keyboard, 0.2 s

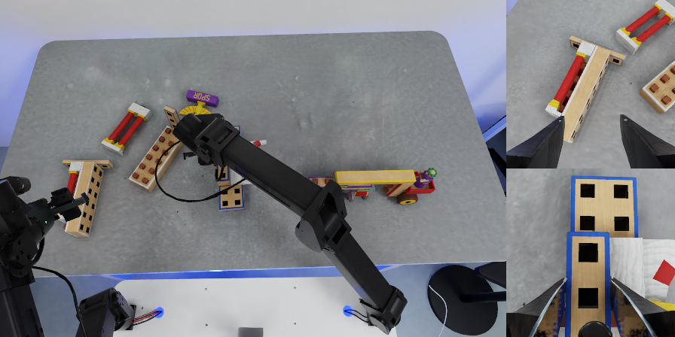R -84 764 387, 2 90 43, 100 -6 7, 31. L -399 609 197, -26 76 60, 92 0 40, 44. Camera 847, 0 91 41, 100 0 0

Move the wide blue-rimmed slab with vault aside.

R> d18 r6 w12 k2 q4 l1 x31
